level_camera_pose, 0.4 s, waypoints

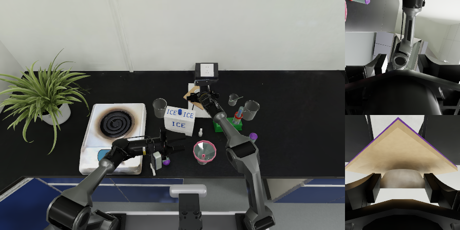R 133 841 720, -7 63 78, -100 -1 -8, 66. L 22 689 356, 99 7 15, 3 -97 22, 52. Camera 998, -1 82 57, 100 2 0
R533710430493563578400499492066 L506672339599507515503403522052

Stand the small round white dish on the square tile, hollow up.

R534702430493558581400501491025 L505673341598505519500403526053
